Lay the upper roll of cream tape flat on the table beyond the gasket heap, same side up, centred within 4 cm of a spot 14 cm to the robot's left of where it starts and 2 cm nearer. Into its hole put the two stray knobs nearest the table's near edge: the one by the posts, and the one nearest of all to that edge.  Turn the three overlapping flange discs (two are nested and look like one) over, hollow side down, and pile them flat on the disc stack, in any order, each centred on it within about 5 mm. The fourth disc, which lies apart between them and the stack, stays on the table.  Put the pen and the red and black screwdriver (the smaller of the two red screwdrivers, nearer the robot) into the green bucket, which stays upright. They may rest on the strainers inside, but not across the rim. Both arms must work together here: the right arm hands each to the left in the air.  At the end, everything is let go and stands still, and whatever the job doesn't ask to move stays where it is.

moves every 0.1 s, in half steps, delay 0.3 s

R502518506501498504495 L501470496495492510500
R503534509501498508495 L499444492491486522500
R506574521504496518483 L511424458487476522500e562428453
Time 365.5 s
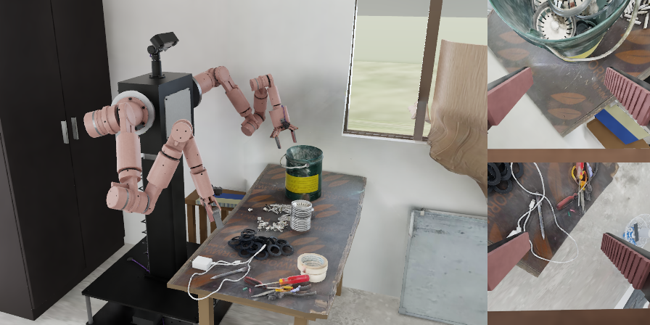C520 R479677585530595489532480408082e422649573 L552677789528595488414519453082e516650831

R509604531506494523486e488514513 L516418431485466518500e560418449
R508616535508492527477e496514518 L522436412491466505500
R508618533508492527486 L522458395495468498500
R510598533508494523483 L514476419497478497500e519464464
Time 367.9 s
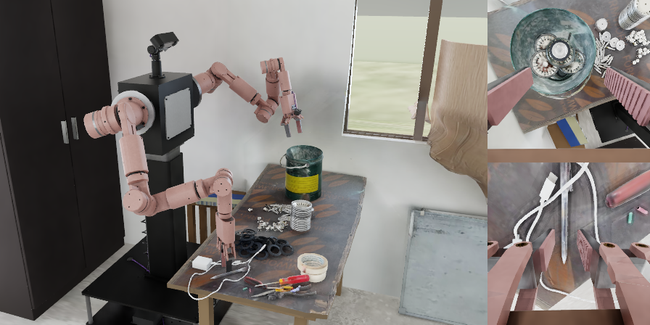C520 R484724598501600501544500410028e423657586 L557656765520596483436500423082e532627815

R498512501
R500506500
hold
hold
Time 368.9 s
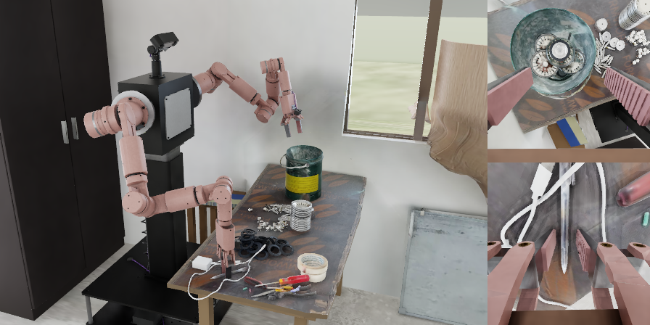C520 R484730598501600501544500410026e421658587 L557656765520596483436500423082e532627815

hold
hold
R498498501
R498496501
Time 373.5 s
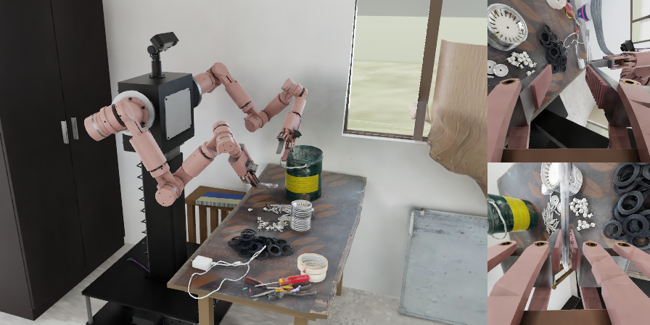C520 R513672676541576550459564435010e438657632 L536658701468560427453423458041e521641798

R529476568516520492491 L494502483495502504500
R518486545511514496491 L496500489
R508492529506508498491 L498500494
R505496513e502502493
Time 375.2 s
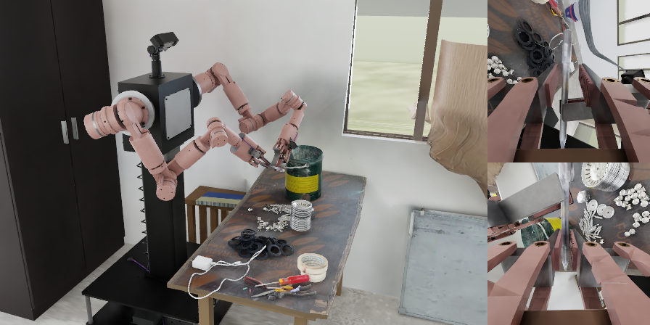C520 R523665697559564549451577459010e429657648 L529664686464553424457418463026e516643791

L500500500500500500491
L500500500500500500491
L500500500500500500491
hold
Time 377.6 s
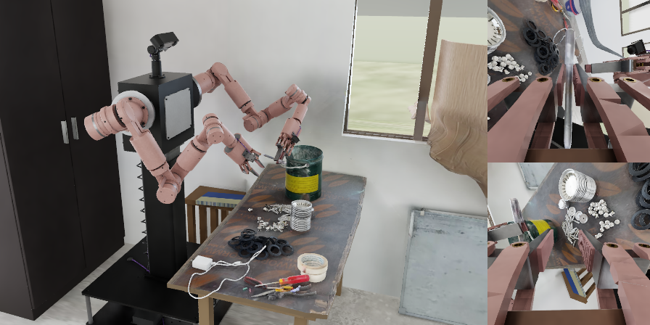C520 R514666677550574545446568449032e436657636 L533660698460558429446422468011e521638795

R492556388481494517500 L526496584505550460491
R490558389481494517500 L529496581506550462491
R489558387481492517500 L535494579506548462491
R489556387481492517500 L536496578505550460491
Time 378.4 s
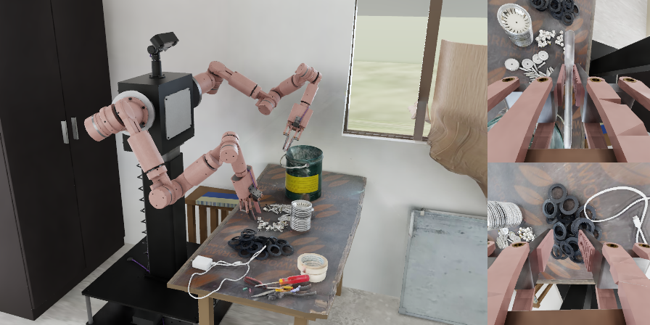C520 R510693627522594524440533427034e441653607 L545659735463587468409472529011e535614803

R489556391480494516505 L553498570504548463491
R488554394481494517500 L552498569504546464491
R490542412484494514500 L542498557504536469491e501510534
R492534431489496510500 L534500547504530475491e499514528
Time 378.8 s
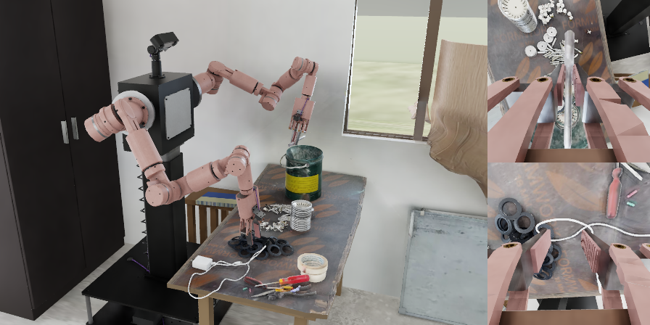C520 R507705604510599510442514420040e442649597 L556658751481596481422497562011e537610809

R497522455492498507500 L521500529501520485491
R496512472496500506500 L513500519501510491491
R500506487 L507500508501504496492
hold
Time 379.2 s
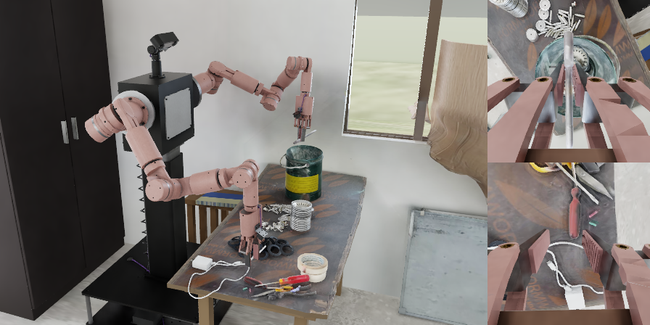C520 R506712589502600502444503417042e443646593 L563657760494599486438508578010e537611814

hold
hold
hold
R498512501500498500500 L500510500501500502492
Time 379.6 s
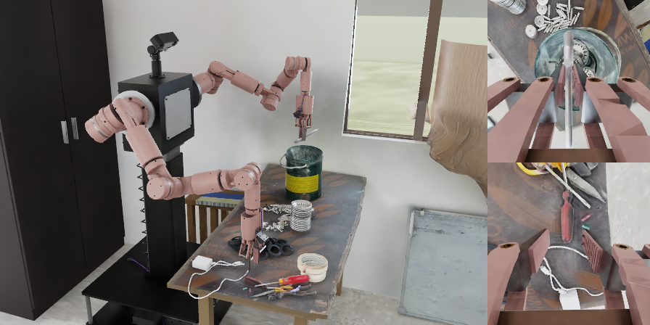C520 R506713587500600501444501417042e444645592 L564657762497599486440509580009e537611816

R497524499 L500520500
R497540499500496500489 L498542501505500502492
R497552499500494500489 L498560501506500504492
R497546499500496500492 L498572501506502504492
R498536501 L499576503508500506492
R498528501 L496572501506500506492
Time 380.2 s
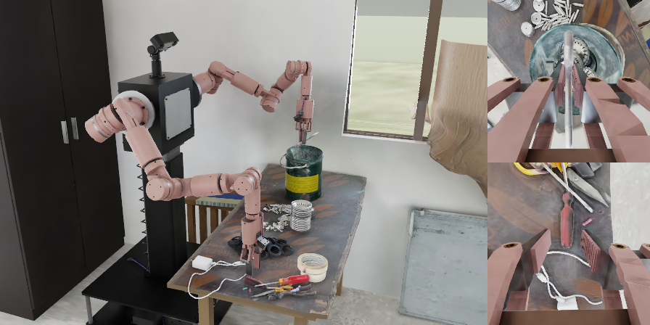C520 R507719586501600500446501416035e443646593 L565663762496599488440507580009e537614816

R498524501 L496568501504500505492
R500516500 L497552503
R498510501 L498536501
R498504501 L500522500
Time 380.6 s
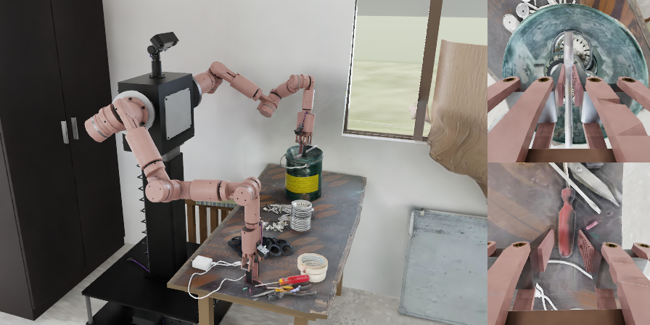C520 R506727586501600500447501415031e442647594 L565680762492599493440501580009e535620815

L500516500
R500500500500500500469 L500508500500500500514
R500500500500500500469 L498502501500500500512
R500500500500500500481 L500500500500500500510
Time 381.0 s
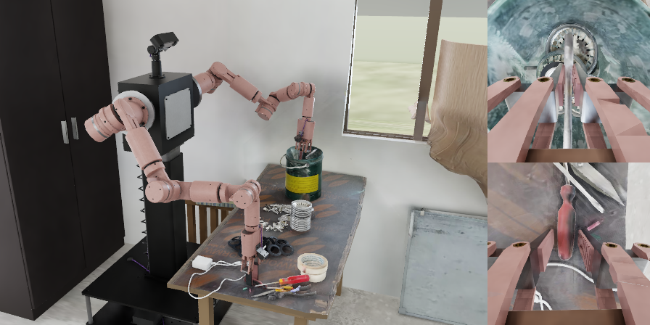C520 R506728586501600500447501415031e442648594 L565686762492599493440501580009e534623815

R500500500500500500481
R500500500500500500481
hold
hold
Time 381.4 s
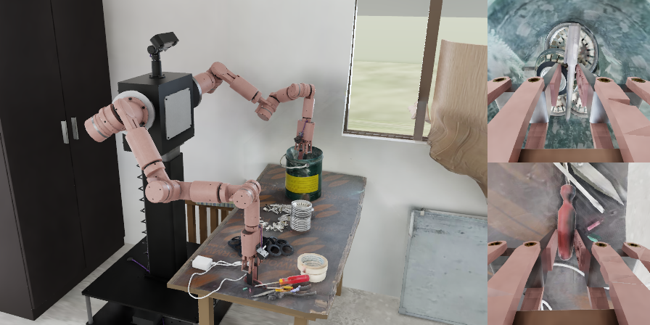C520 R506728586501600500447501415020e442648594 L564686762491599493440500580020e534624815

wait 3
R484494508502496506490 L500488500
R467486514506492511490 L500478500
R457476515511490519490 L499456498
R453470517514490527490 L499436498
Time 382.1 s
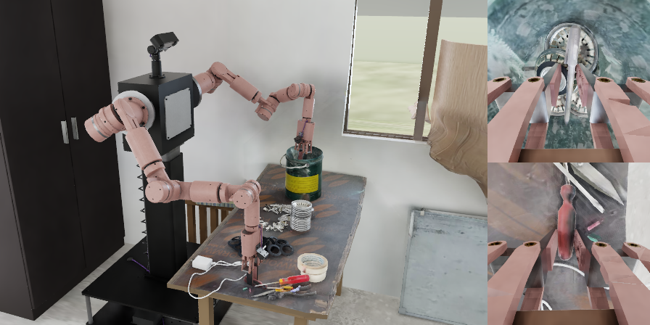C520 R504728587499600501448500415020e443647594 L564686763491599494440500580020e534623815

R455462518513494525490 L501420497
R458460519512496523490 L502412499
R477436512508498512490 L498422488499494503500
R496408508 L494436479500488506500
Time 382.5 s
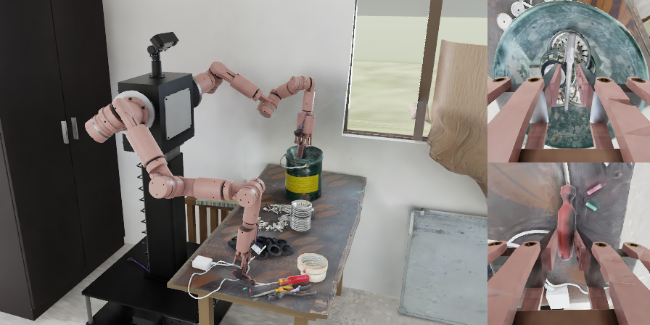C520 R494722591481598510454500411020e446643593 L564674762491599494441500580020e536617813

R513414529504504492490 L481458460500474517505
R523428558508508487490 L474476444499464526505
R530446589512512481490 L468490433498458530506
R533456609515514478490 L466494429499454532500
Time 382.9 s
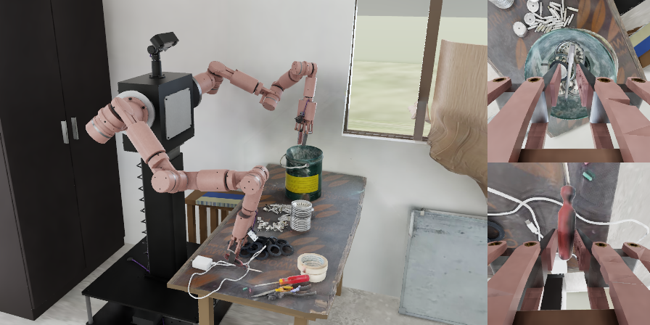C520 R492706595478596514453502412020e448640593 L563661758486599493432495573021e537607807

R533460618517514477490 L464496428499454532506
R536458619517514475490 L464496428499454532505e482470449
R536458619517514475490 L464498428499454532507
R534458619517514477490 L463496426499454532505
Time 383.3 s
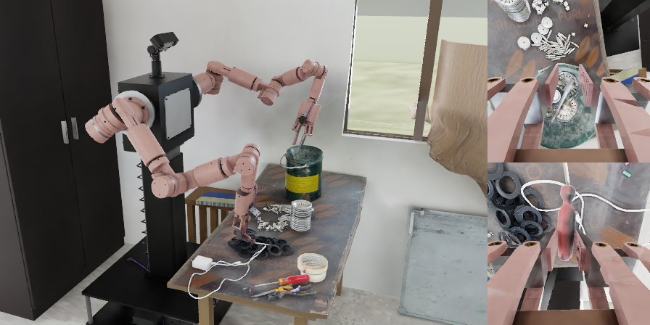C520 R499695616495596526446519418020e447644599 L556660744467593484414477546027e535601796

R534458619517514477490 L466496429499454534506
R534456619517514477490 L467498431499456534500
R534456619517514477490 L467500431499456534506
R534456619517514477490 L466500429499454534505
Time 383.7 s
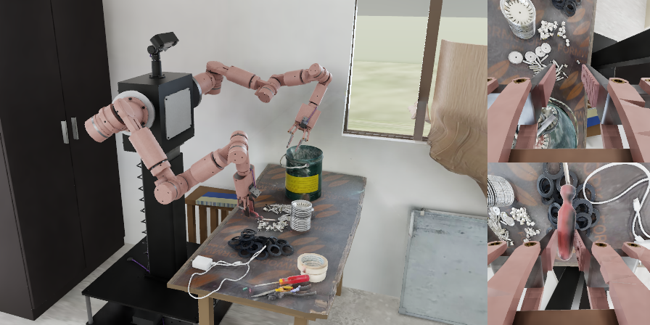C520 R506686642515592537443539428020e445651613 L548659729454583467411456514034e533600791

R534456619517514477490 L467502431497454533506
R532456620517514475490 L465502432497454533500
R531456616517514477490 L467504437498458530506
R530458615517514477490 L470504441497462529500e476580517
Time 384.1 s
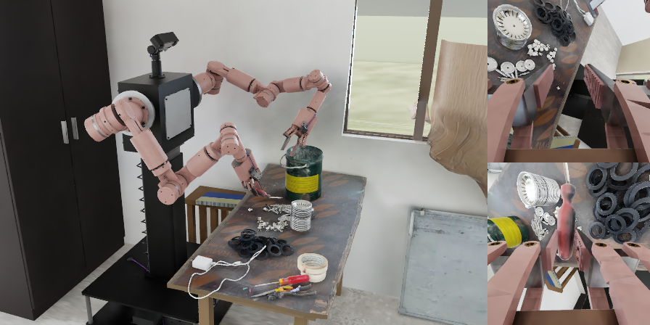C520 R513677664533583544443555439020e442654627 L542658715450572452423438488040e532608791

R524464598514512480490 L474502452498468524505e478564514
R516472581512508485490 L479504465500476519500
R512482553507506491490 L488502477500484511500
R507490531505502496490 L491502486500490506500
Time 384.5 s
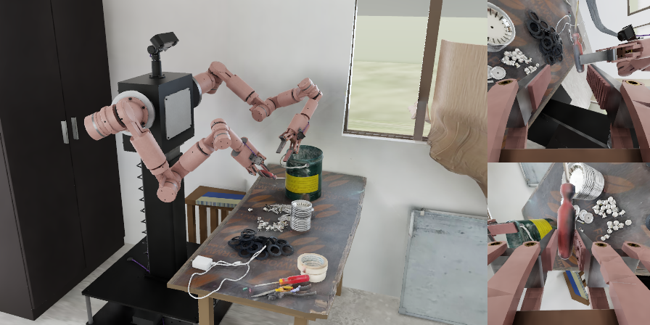C520 R521668687552570549449571453020e434657643 L536658702453559435446422468046e528626794

R503494514e502502493 L495502493
R499498504e504502488
hold
hold
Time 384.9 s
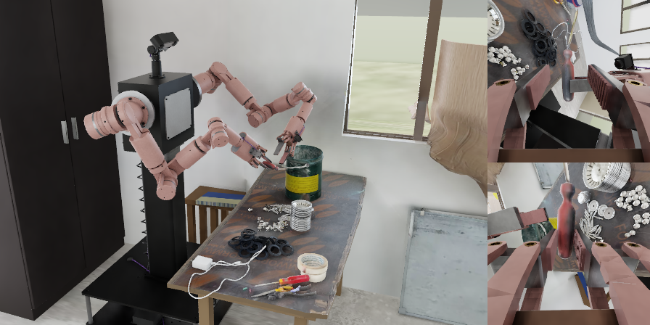C520 R523665698558564551451577459020e430657649 L533658697455556430456418463048e525633795

hold
L494510489500500500494
L488522479500500500494
L481530471500500500491
L476534464500500500494
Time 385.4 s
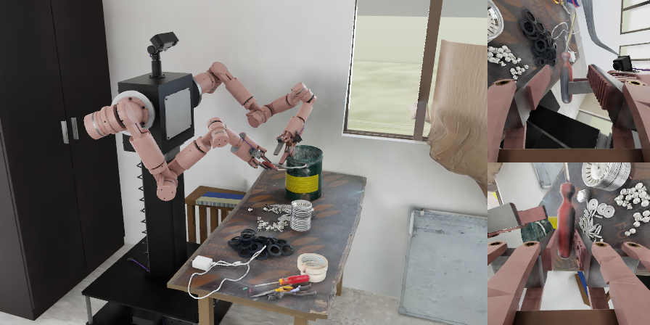C520 R523665697558564550451577459020e430657648 L533659696456555430456418463047e524634794

L479526471
L485516482
L493506492500500500463
L497502499500502500463
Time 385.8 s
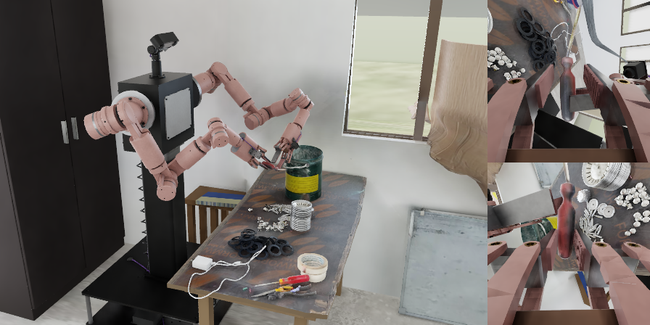C520 R523665697558564550451577459020e430657648 L529664690456555429457418463038e522636792

L500502500500500500476
L500500500500500500483
L500500500500500500483
L500500500500500500483
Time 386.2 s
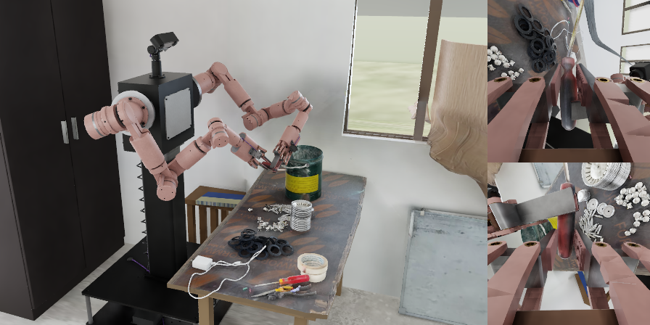C520 R523665697558564550451577459020e430657648 L528666689456556430457418462019e521636791

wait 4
R500500500500500500525
R500500500500500500525
R500500500500500500522
R500500500500502500505
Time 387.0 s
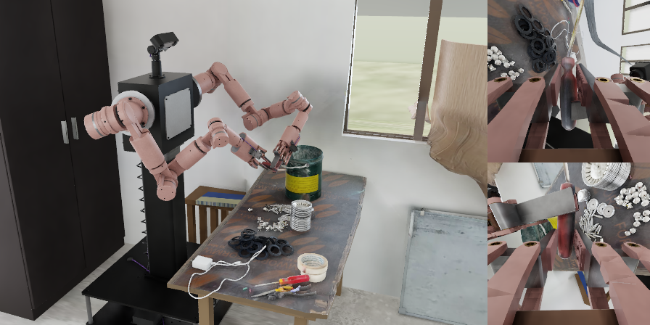C520 R523665697558564550451577459022e430657648 L528666689456556430457418462019e521637791

hold
hold
hold
R490488491
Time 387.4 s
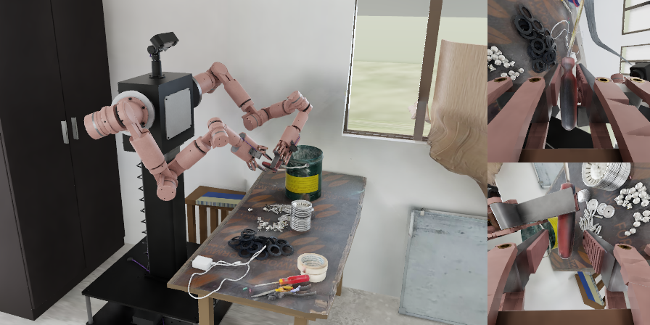C520 R523665697558564550451577459044e430657648 L528666689456556430457418462019e521637791

R479476482
R479476459493496498500 L509488514
R482480438488494496500 L518476527
R517516416476490492500 L528474556500512489490
R545552399464484489500 L532472578501524480490
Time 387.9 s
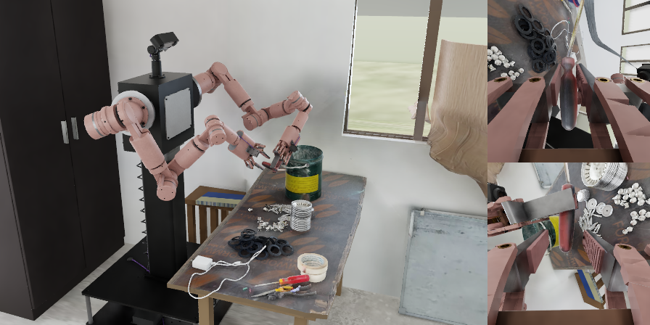C520 R519662693557565550451576457044e432657645 L528666690455556430457418462019e522635792

R553564392461482491500 L533480592502538470490
R552562395461482491500 L529490600503548461490
R552562395461484493500 L530492602504550458490
R550564395463484492500 L530494602504552458490
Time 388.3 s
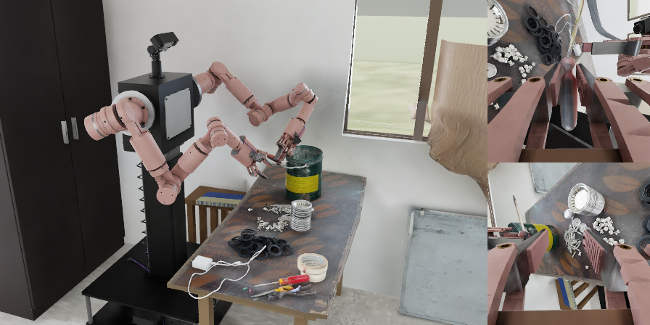C520 R525669674557571541463566435044e436658632 L534661705452563439439426472019e528628796

R549562393462482490500 L534494601506552457490
R549564393461482491500 L537494599506552457490
R552564395461482491500 L543494597504552456490
R550564395461482493500 L549494597504552456490
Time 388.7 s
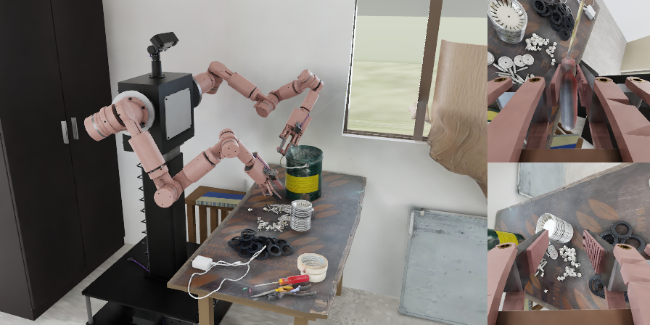C520 R537682652558577527478547415044e438657617 L540660727454580461413450500019e533617800

R548564396463482492496 L555496595506554457490
R549560398463482492500 L559496594506554457490e507494538
R539552414469486492500 L559494589504550458490e506504547
R532542429475490494500 L559496587503548461490
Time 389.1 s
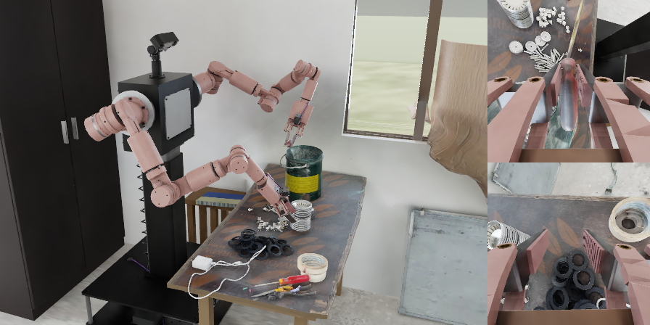C520 R547694632560578515492525403043e439655607 L548659745468592477408476532019e536612807

R519530453482494498500 L550498576503542467490
R512516474490496497500 L541498562503534473490
R505508490 L527498539502522482490
R499504496 L515500524502512489490
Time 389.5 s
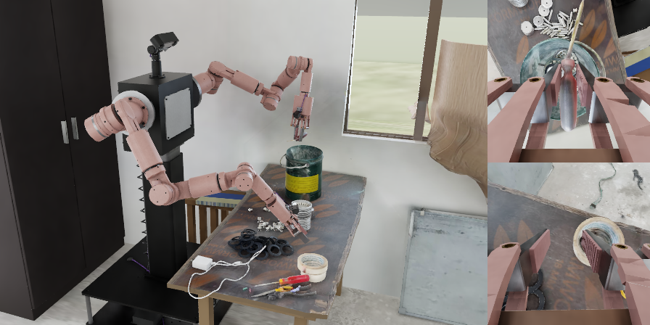C520 R555705615563577504503503400041e439653602 L562658766493599488426503568019e537611817

L507500513500506494490
L503500503
hold
hold
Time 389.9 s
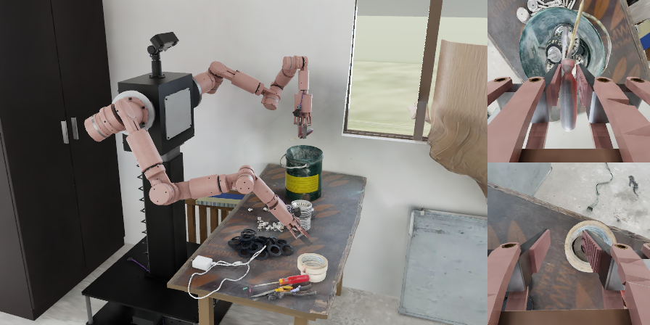C520 R556705613565576503504501400041e439653601 L565658771501599490435509576019e537611824

hold
R504514499500500500494 L501510502504500501490
R506530498500500500494 L501520502508500504490
R507546495501500502493 L498542501513500506490
R508554497 L497560499518500508490
R508546497 L498572501521500512490
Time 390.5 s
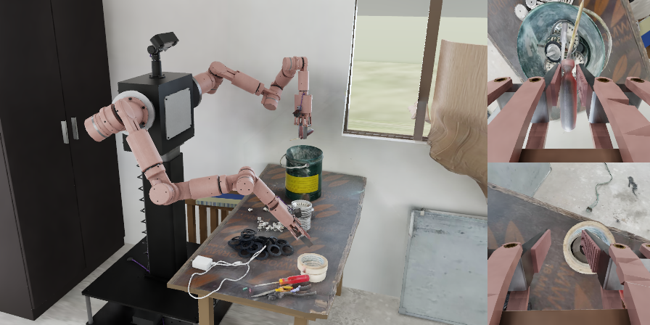C520 R557706612565576503504500400037e439653601 L566659772501600491435507576019e537612823

R504538501 L500574500521500512490
R503526501 L499570498520500508490
R503516501 L497566499518500508490
R503506501 L498550501508500506490
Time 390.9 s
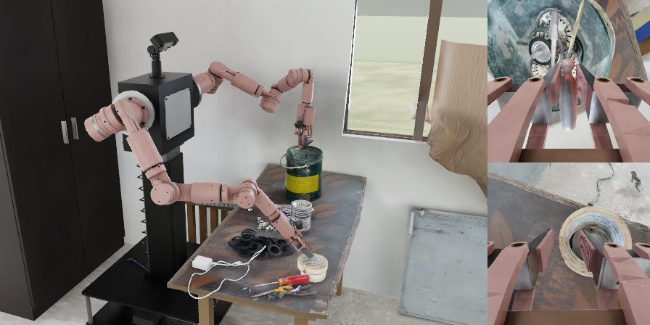C520 R558717612564577503504501400033e439654603 L566672772494600505435493576019e537614817

L500534500
L500522500
L498514501
R500500500499500498468 L500508500502500499514
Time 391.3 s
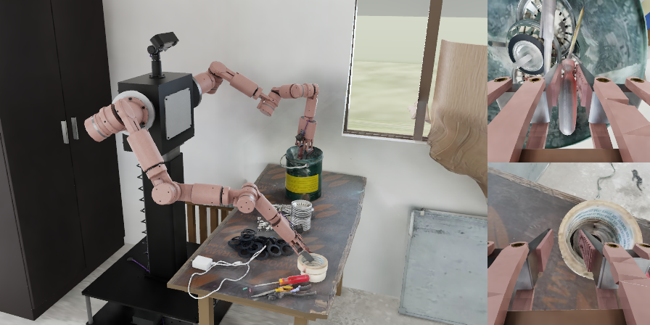C520 R558720612564577503504501400033e440653604 L566684772490599514436483575018e536616809

R500500500498500501468 L500504500502500499510
R500500500500500500480 L500500500500500500508
R500500500500500500487
R500500500500500500487
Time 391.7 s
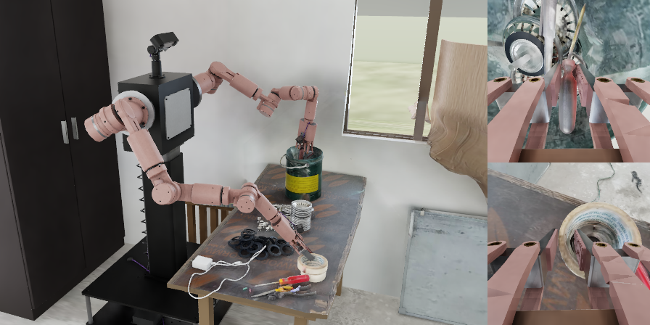C520 R559719612565576503504500400014e440653604 L566687772490599514436483575027e536617809

R500500500500500500487
hold
hold
hold
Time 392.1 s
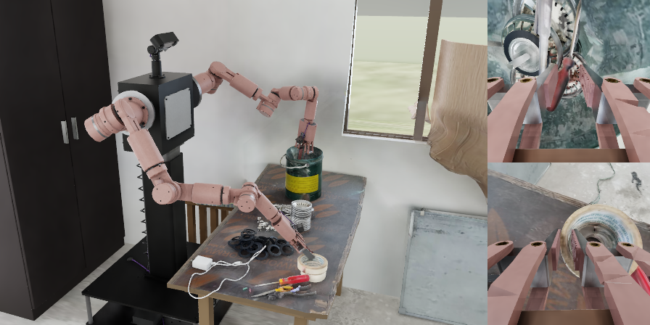C520 R559719612565576503504501400014e440653604 L566687772490599514436483575027e536617809

hold
R500494500 L500486500
R500486500 L500474500
R501476502 L500446500
R501466504 L500422500
R505478532499496498490 L502410495
R511494560499492498490 L500408494497498499500
R510502575500490500490 L491424476487482500507
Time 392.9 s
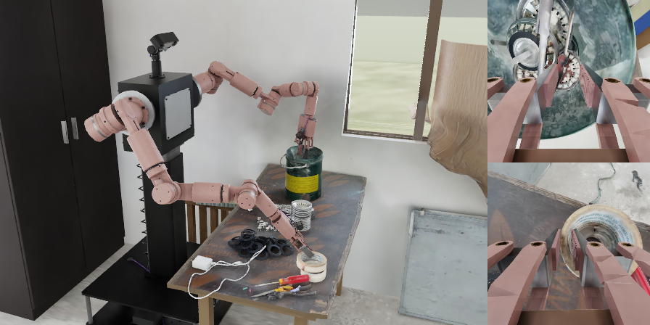C520 R558717613564577503504501400014e440653605 L566679773490598515436482575027e537613809

R510500577500490500490 L483440457481468500507e498494494
R509502578500490500490 L472458440473458501516e496524499
R510502577500490500490 L464472424465448502512
R509504573500490500490 L469482437471454502515
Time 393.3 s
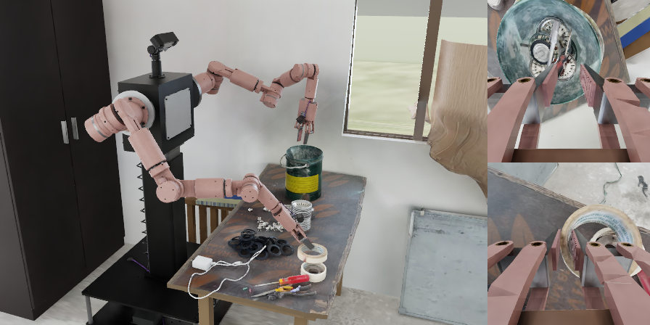C520 R560715624564576506510500400013e442652609 L564661769489599508429487569031e538606808

R510506569500492500490 L475486447477464500509
R506528547 L483492466483476500508
R503546527 L489496481490486501500
R500546513 L495498491496494501500
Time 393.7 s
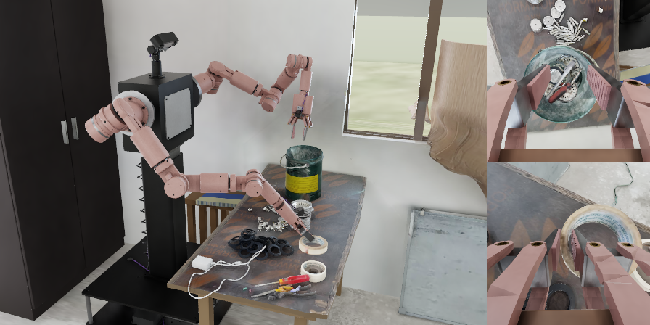C520 R562716641563577511517500401013e445650617 L558655754491598481408499539051e536613809

R499538509
R499524504
R499514503
R501506502500498500524
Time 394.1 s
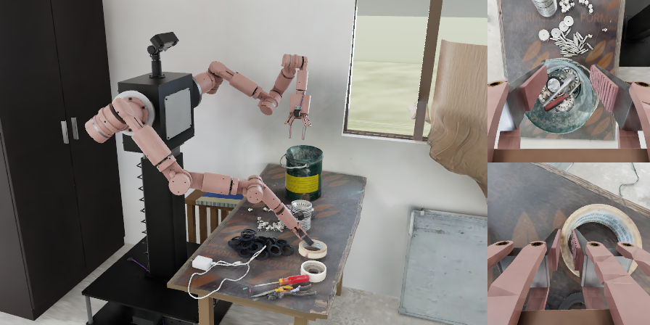C520 R563725645563576511518500402013e447649621 L556654752492597476406500533054e535617809

R500504500500498500524
R499500498501500502520
hold
hold
